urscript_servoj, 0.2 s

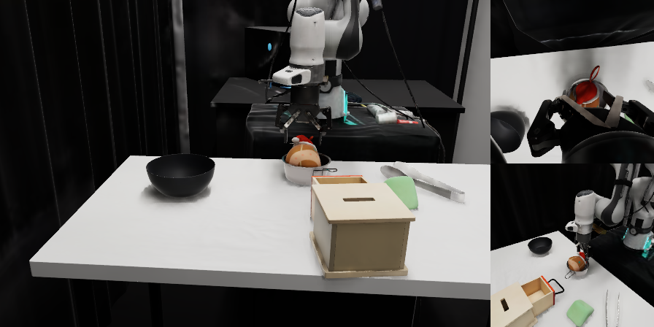R joints -4 8 -6 -158 0 166 -6, 380 -71 85, 1 0 -100, 7 100 0, 84. Camera 1584 -105 472, -93 -10 -35, -10 99 0
servoj([-0.0663, 0.1311, -0.1099, -2.7564, 0.0044, 2.9030, -0.1008])
rq_move(2)

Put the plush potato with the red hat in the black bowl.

servoj([-0.0645, 0.1863, -0.0959, -2.7262, 0.0237, 2.9243, -0.1079])
rq_move(0)
